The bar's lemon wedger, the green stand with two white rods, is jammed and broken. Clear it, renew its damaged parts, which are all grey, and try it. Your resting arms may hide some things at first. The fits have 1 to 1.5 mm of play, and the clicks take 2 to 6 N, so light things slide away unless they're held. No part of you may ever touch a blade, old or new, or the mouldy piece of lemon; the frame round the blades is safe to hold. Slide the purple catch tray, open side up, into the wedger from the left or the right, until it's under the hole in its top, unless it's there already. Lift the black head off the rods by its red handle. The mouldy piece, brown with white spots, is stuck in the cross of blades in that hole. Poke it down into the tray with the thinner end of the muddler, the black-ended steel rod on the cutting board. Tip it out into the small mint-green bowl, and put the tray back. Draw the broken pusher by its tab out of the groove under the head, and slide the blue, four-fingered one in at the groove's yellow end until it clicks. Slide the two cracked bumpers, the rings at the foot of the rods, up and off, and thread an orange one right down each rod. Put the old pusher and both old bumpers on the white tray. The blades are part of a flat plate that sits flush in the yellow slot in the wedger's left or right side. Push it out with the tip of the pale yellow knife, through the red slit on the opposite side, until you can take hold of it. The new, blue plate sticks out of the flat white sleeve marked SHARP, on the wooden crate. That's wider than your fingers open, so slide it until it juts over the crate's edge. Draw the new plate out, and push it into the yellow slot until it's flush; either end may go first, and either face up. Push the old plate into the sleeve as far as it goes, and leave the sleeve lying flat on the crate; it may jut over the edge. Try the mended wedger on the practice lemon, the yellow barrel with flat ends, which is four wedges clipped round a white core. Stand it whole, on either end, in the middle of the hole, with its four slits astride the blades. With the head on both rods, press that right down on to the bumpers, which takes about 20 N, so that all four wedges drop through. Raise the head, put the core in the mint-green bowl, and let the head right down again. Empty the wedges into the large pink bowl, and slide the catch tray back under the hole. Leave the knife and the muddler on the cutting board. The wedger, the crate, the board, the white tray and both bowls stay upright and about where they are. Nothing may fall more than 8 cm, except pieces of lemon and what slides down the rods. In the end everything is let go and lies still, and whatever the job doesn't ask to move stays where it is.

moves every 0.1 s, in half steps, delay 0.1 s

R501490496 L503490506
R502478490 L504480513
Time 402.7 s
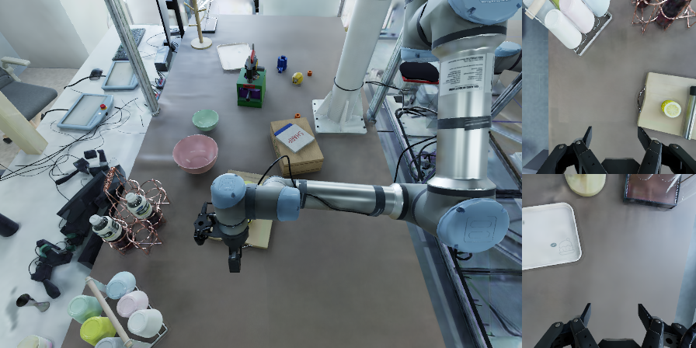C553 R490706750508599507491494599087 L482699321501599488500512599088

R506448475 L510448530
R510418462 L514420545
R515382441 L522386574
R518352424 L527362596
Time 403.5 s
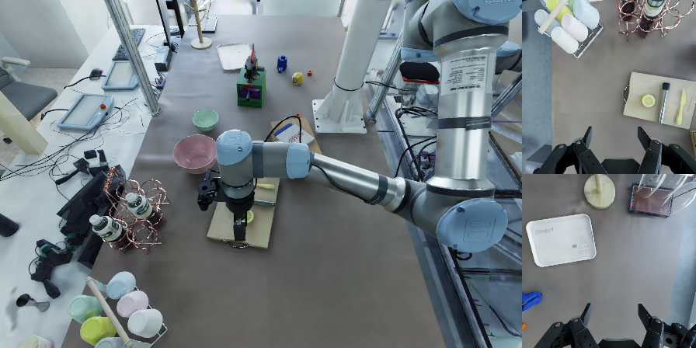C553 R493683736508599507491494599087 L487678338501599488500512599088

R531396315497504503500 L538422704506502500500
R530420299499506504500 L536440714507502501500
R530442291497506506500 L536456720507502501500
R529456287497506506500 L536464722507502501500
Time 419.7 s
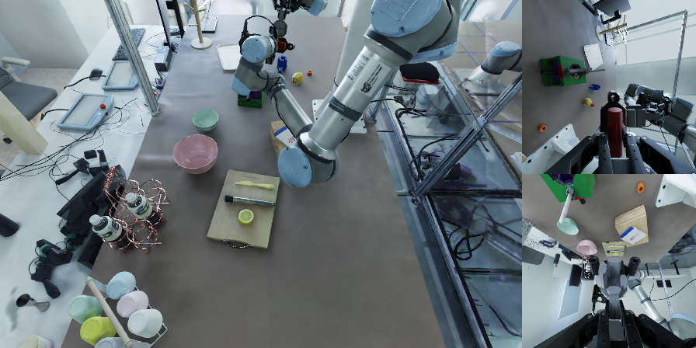C553 R518627547473536411596502471021 L513645525526542587512409540027

R422504580546508536490
R401510614563510544490
R388512640575510550490
R388510666582510549490
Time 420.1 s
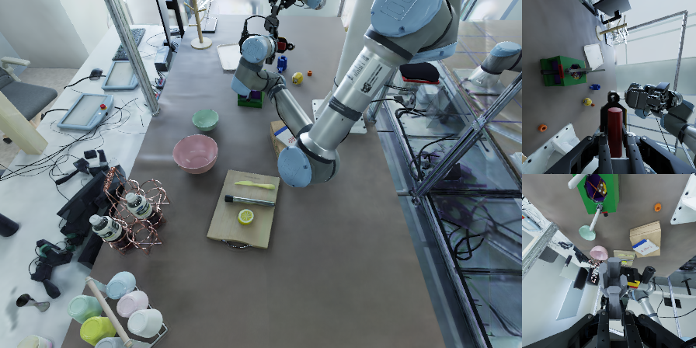C553 R510626556464546419593520470021 L513645525526542587512409540027

R394508683586508545490
R409504693585506538490
R425504697582504529490
R430518700582502521490
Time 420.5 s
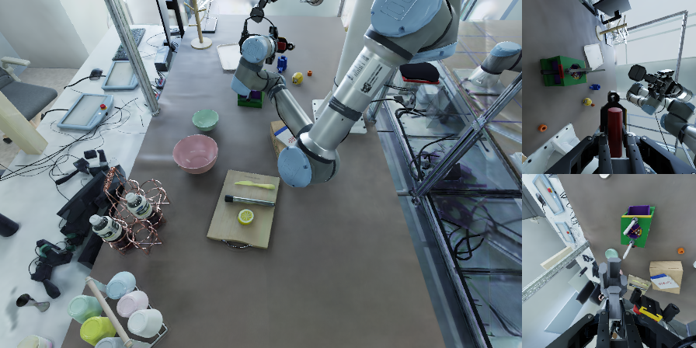C553 R497628577451563440586547479021 L513645525526542587512409540027

R432532702583500516490
R421564687581500511490
R411588675578500508490
R400620646572498505490
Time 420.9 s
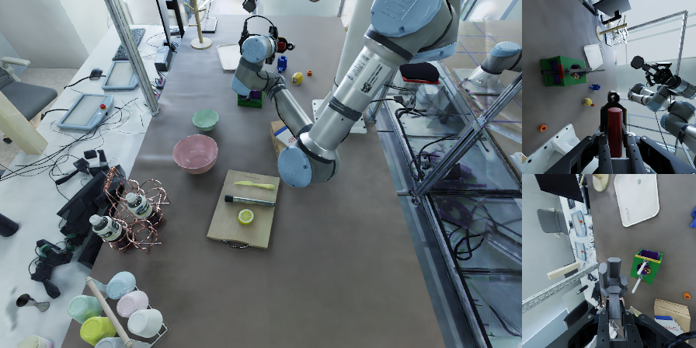C553 R488631600445575464581558496021 L513645525526542587512409540027

R391642624566498502490
R393664605561496499490
R399678594557496498490
R409688590555494496490
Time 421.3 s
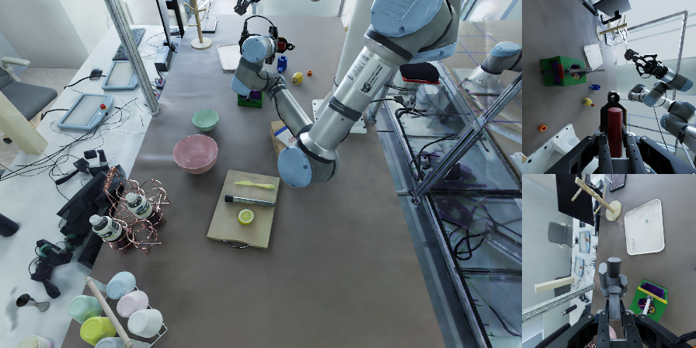C553 R475647616444581486580558513021 L513645525526542587512409540027

R417692590554492495490
R430696594555490493490
R438696597557488492490
R450698603558486491490
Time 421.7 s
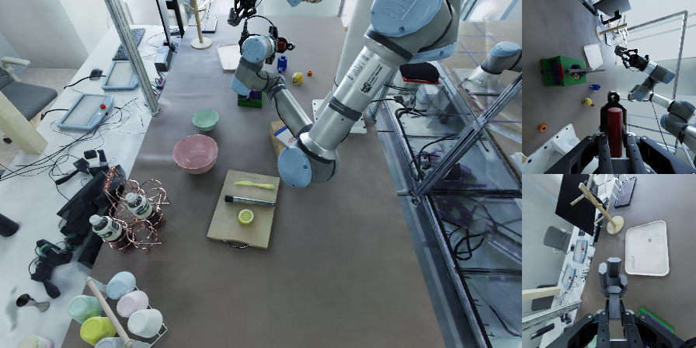C553 R465669627445584503581552528021 L513645525526542587512409540027

R458696609558486491490
R469696614559484489490
R476694619558484488490
R486690626560482486490
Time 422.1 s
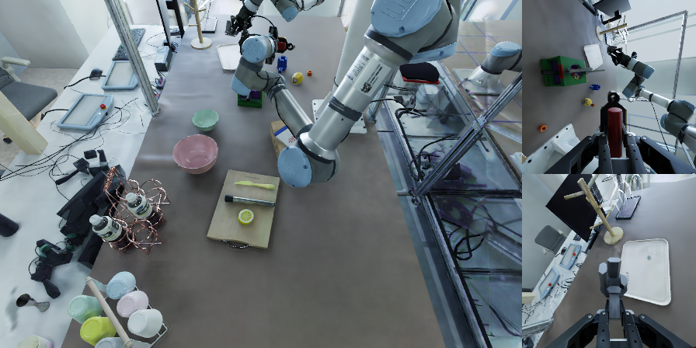C553 R459693640448583520580540544021 L513645525526542587512409540027

R493688630561480485490
R503678632561480485490
R510670633560478484490
R514650623554480484490
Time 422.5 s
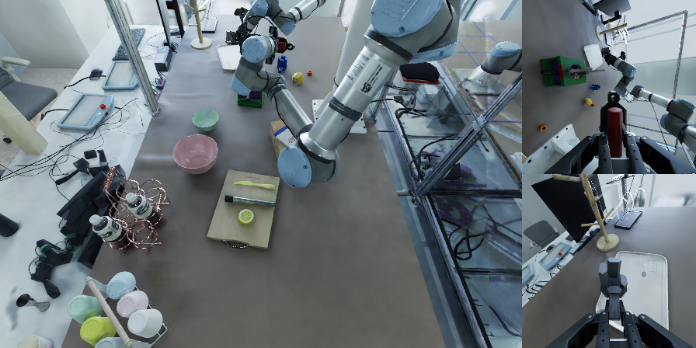C553 R458715655450579536578523558021 L513645525526542587512409540027

R517632615550480485490
R515616589538484488490
R514606568528488492490
R511590543517492494490
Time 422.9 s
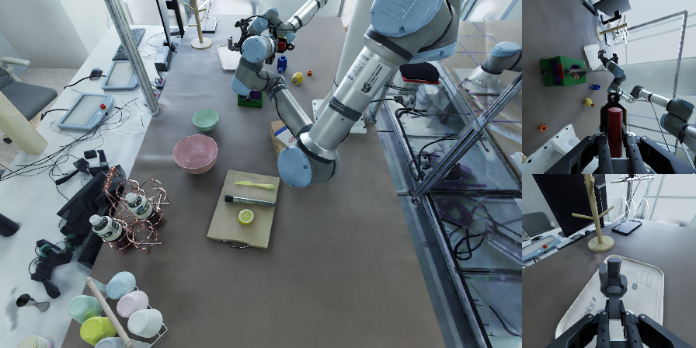C553 R459731669451573548574506566021 L513645525526542587512409540027

R507580524511496497490
R504562513506498497490
R501550504
R500532500
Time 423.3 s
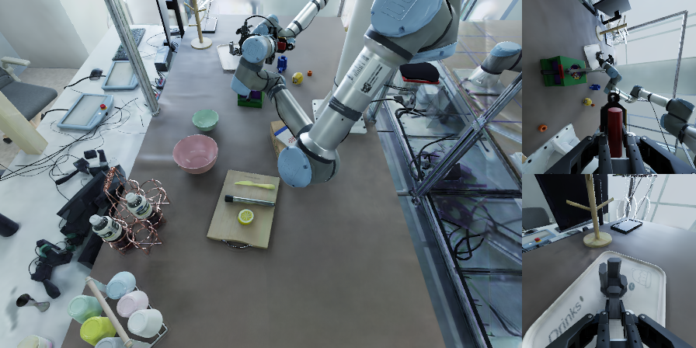C553 R460741673452571551573500568021 L513645525526542587512409540027

R501522499
R500512497
R500508497
R500504497
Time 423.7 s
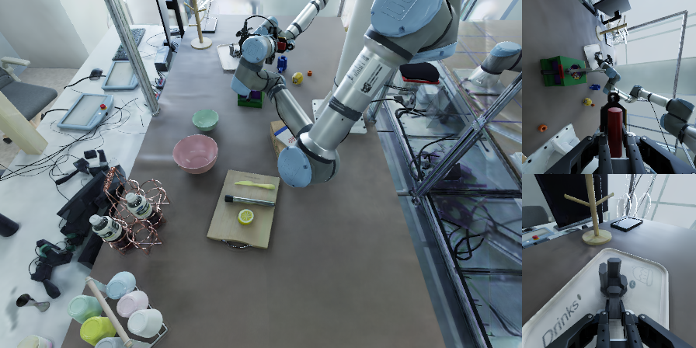C553 R460744674452571552573500568021 L513645525526542587512409540027

R500504497
R501504496
R500502497
R501502499
hold
R500500500500500500521
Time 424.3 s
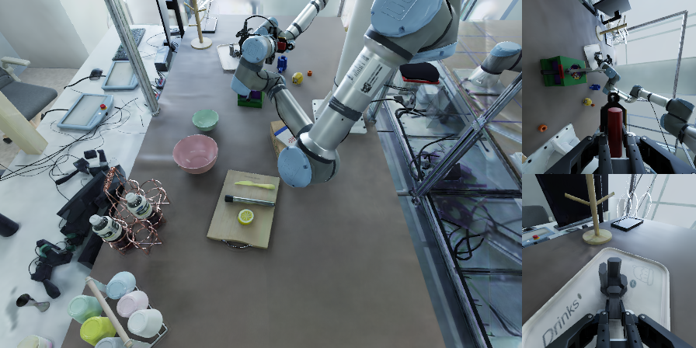C553 R460744673452571552573500568021 L513645525526542587512409540027

R500500500500500500521
R500500500500500500521
R500500500500500500521
R500500500500500500520
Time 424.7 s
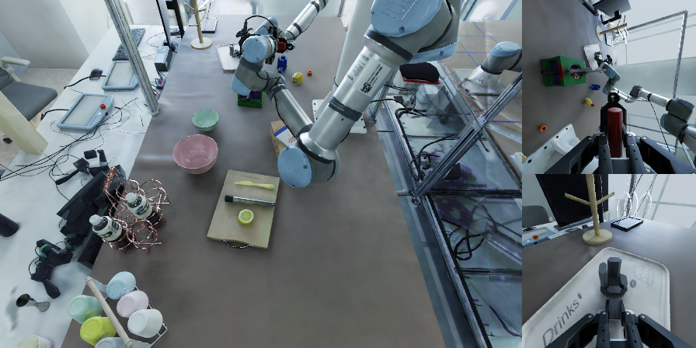C553 R460744673452571551573500568028 L513645525526542587512409540027

R500498500500500500506
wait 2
R504488496
R509478492
R523450478
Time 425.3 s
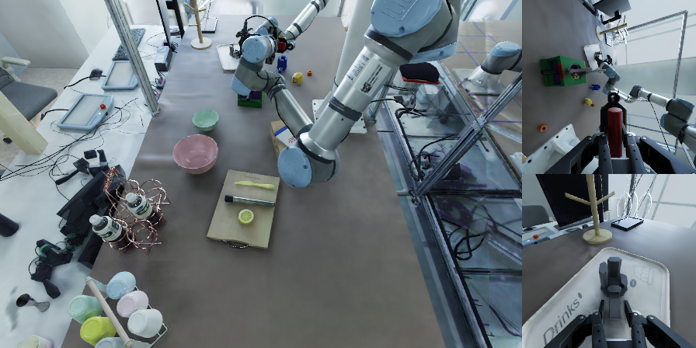C553 R460744673452571551573500569041 L513645525526542587512409540027

R536428465
R554420450501508501500
R571420438501516501500
R593442423501532501500
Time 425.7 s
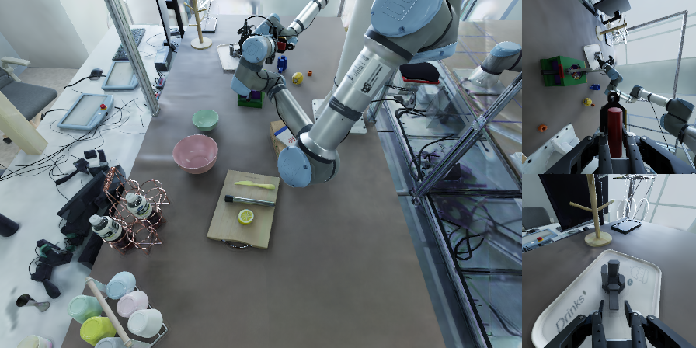C553 R464737669452571552573500568041 L513645525526542587512409540027

R612462412500546500500
R635480395500560500500
R654492380500572500500
R668498371500580500500
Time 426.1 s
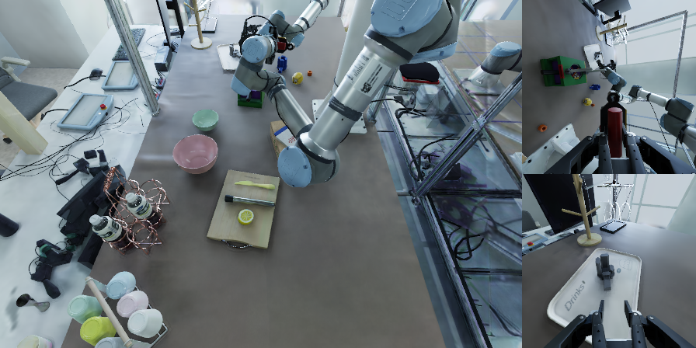C553 R477732659462571559584500554041 L513645525526542587512409540027

R677502366501584501500
R678502364501584501500
R679502363501584501500
R668502371501580501500
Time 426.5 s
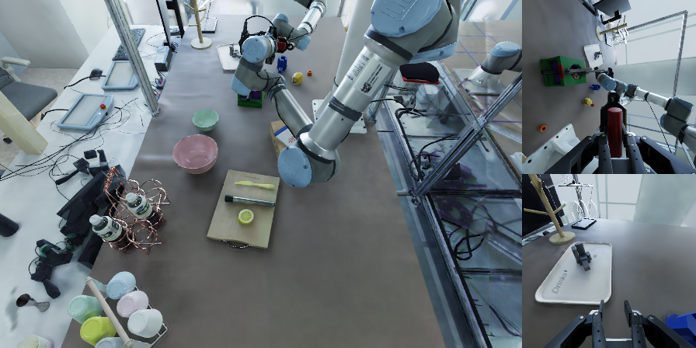C553 R497732643484571568597500523041 L513645525526542587512409540027

R657502380503574500500
R632502398503564500500
R612502412501554499500
R584502434500540500500
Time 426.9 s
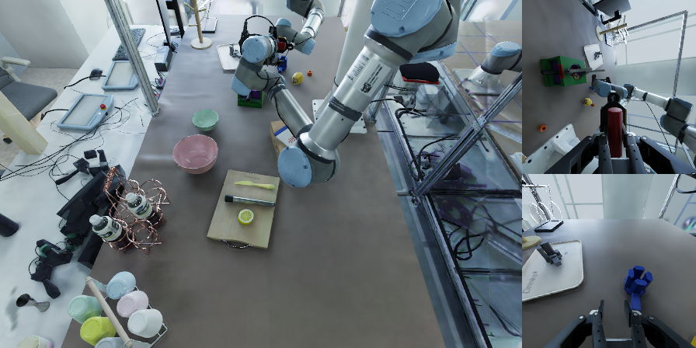C553 R516732628506571570600500492041 L513645525526542587512409540027

R561502451500530500500
R540502469500520500500
R524500482500512500500
R513500490500506500500
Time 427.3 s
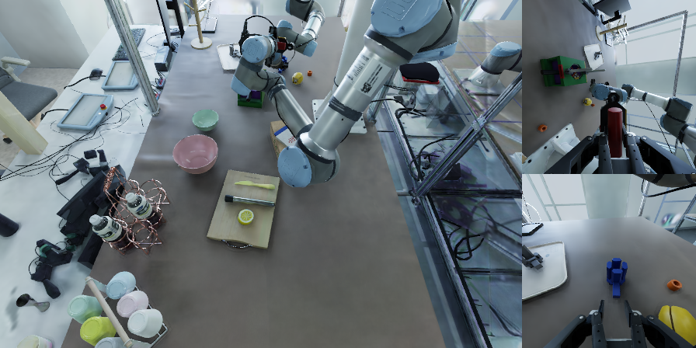C553 R524733622515571569598500478041 L513645525526542587512409540027

R506500494
R503500497
hold
hold
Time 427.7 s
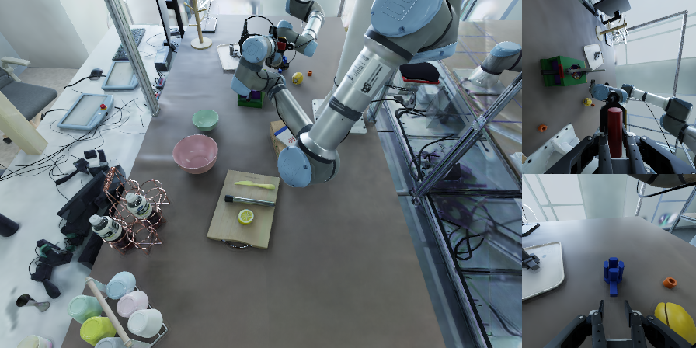C553 R525733621517571568597500476041 L513645525526542587512409540027

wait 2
R503508509
R506516517
R510528533
R512540547
R512544550
R511542548
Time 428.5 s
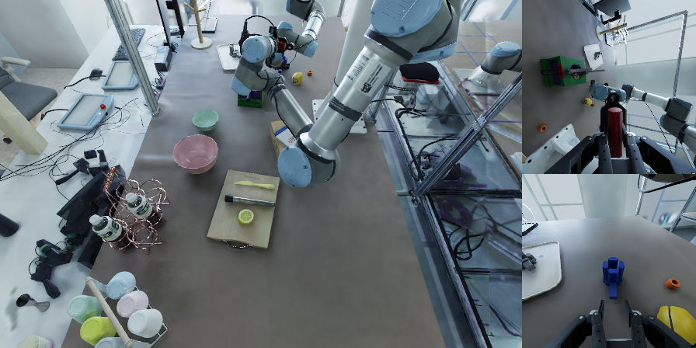C553 R526735624517571569597500476041 L513645525526542587512409540027

R510540544
R510538541
R510538538
R508536537
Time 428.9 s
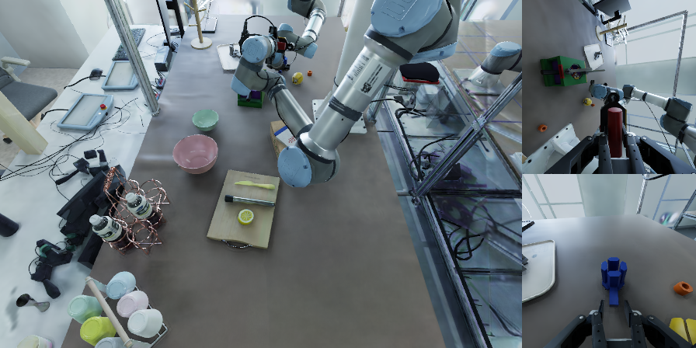C553 R528740629517571569597500476041 L513645525526542587512409540027

R508532531
R507528527
R505520520
R503512514
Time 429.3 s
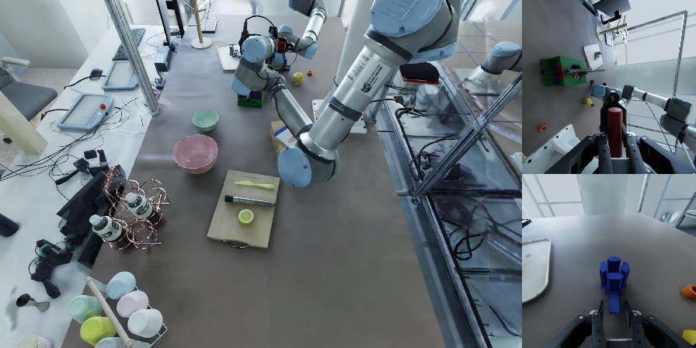C553 R529744633517571569597500476041 L513645525526542587512409540027

R503506509500500500460
R500504506500500500460
R500502503500500500460
hold
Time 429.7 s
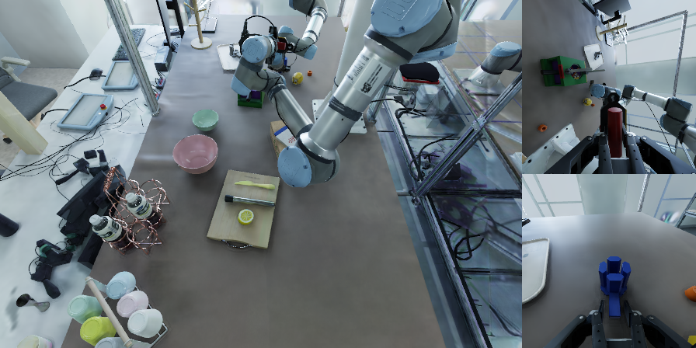C553 R529745634517571569597500476038 L513645525526542587512409540027

R499500501500500500465
R500500500500500500478
R500500500500500500479
R500500500500500500479
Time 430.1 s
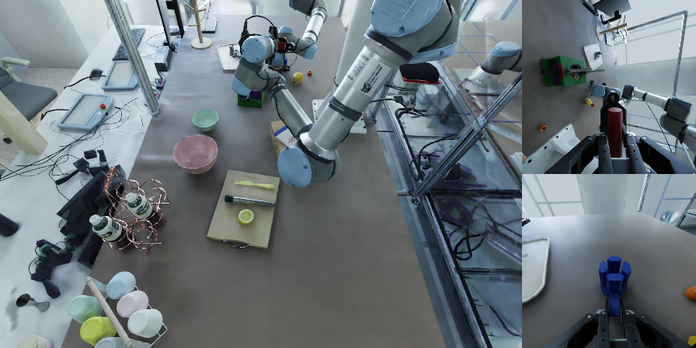C553 R529745634517571569597500476021 L513645525526542587512409540027

R500486500
R500474500
R499442496499500501490
R496414487494500503490
R490392465482500507490
R488380442469498511490
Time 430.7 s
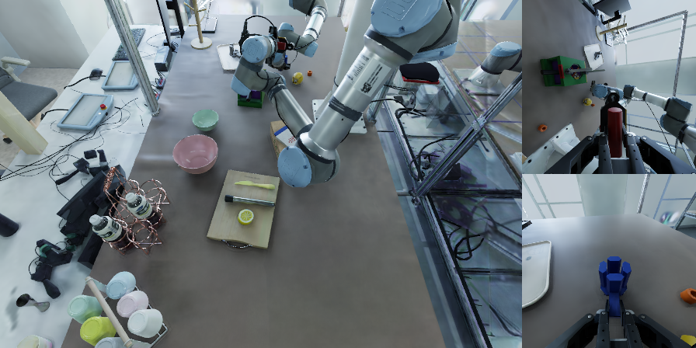C553 R529740634516572568597500476021 L513645525526542587512409540027

R485360416453498518490
R484344398439496524490
R484332384430498529490
R484322375422498532490
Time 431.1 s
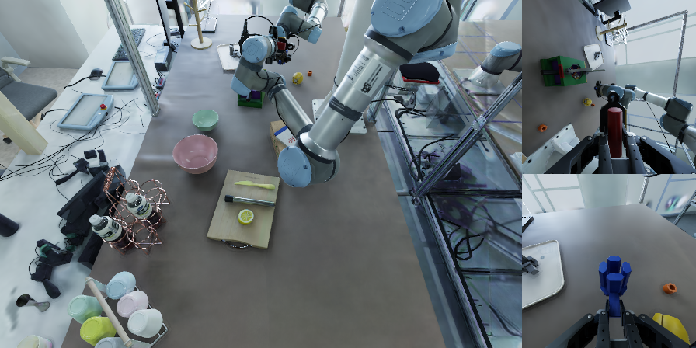C553 R527724625511583555597502477021 L513645525526542587512409540027

R486318371418500536490
R486314368413502537490
R488318368413504535490
R490322370413506535490
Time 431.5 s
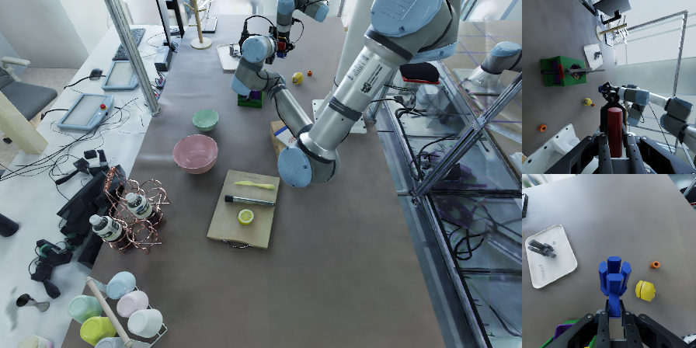C553 R525704609498597524597508475021 L513645525526542587512409540027

R490324370415506530490
R493324370413508529490
R493318367411508526490
R496312364409506525490
